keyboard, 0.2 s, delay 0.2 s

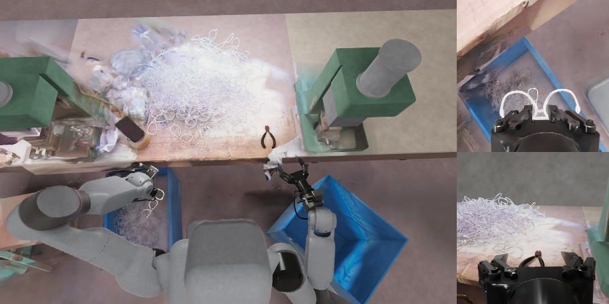R 260 1010 346, -32 25 91, 95 2 32, 88. L -383 1173 237, -15 98 13, 86 19 -48, 23. Camera 1154, 0 94 35, 100 0 0

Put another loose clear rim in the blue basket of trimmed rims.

L> a9 f27 s6 k3 e2 j3 x23
